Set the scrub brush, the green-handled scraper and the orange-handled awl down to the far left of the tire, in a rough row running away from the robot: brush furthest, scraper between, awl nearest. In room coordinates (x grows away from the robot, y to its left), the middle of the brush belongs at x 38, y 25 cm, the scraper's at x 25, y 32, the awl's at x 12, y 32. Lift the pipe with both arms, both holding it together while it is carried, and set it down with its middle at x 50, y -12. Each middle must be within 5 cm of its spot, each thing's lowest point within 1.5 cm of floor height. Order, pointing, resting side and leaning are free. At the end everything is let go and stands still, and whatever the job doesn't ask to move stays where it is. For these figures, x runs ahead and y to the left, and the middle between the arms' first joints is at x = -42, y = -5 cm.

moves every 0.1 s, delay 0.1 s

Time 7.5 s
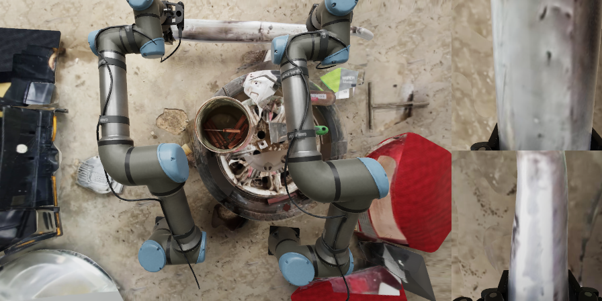C595 R569727352505598517494517402053 L431731361504599516494516402074

R499522500 L502522501
R499514501 L502513501
R499514501 L502513500
R499509501 L502508500
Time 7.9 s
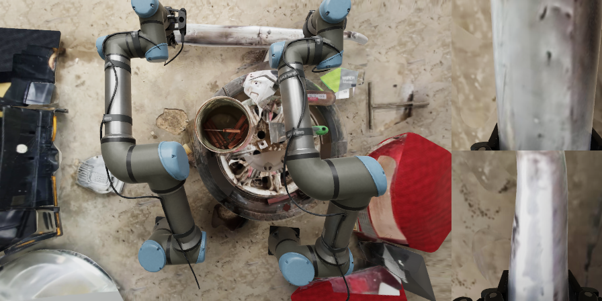C595 R569735352505598517493517402053 L431739361504599516494516402074

R499504501 L502504500
hold
hold
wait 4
R499499501500500500526 L501499501501500499514
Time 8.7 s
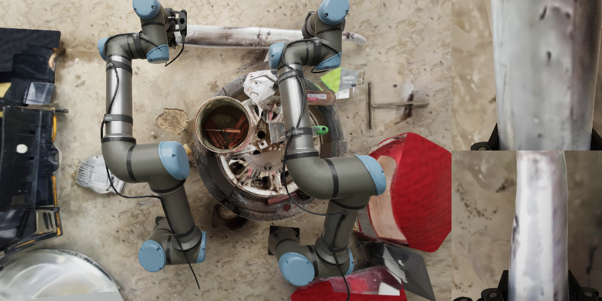C595 R569737352505598517494517402053 L431741361504599516494516402074

R499499500500500500526 L501499501501500499514
R499490499500500500526 L501490499501500500514
R499482497500499500522 L499481497500500500510
R498463494500499500509 L499465493
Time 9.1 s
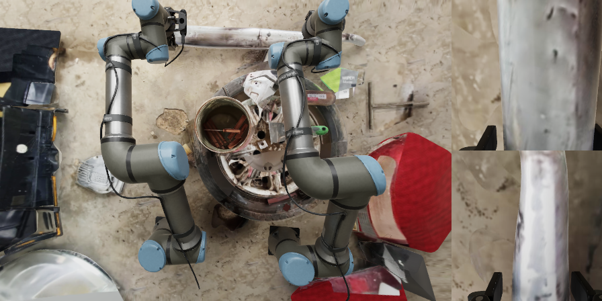C595 R569735351505599516494517402074 L431739361505598517494517402088

R497450492 L499456492
R496434489 L504441487
R497427488 L510438483499501499500
R498421485 L526439475498501498482
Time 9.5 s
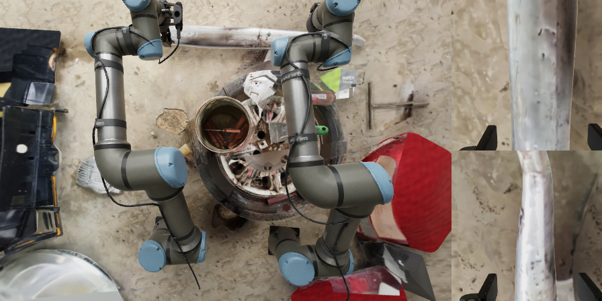C595 R568717348505599516494517402078 L432722358505599516494517402087

R499421482 L537443471497501497482
R504423474 L548449466497500497483
R509425468 L552454465497500497500
R518434457 L556459464497500497500
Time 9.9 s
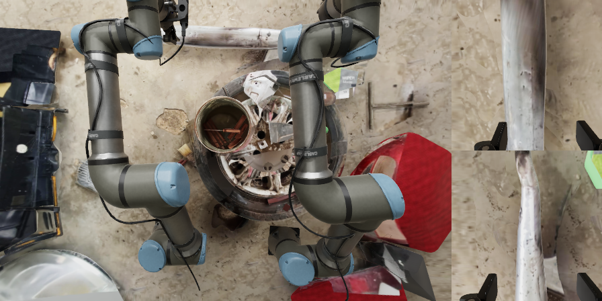C595 R568690341505598517494517402078 L445702347508599513494514401070

R525442450 L557461464498500498500
R532455441 L558465463498501498500
R536461438 L560467463498501498500
R540475434 L561470463497501497500
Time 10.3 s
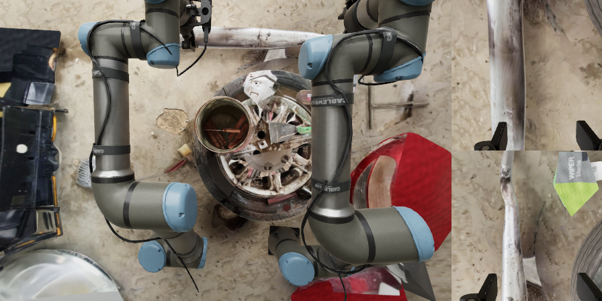C595 R577670323505598517494517402078 L465688334511599511494511401070

R541480433 L563471463497500497500
R543486432 L564472464497500497500
R543487432 L564474464497500497500
R544487432 L565477464497500497500
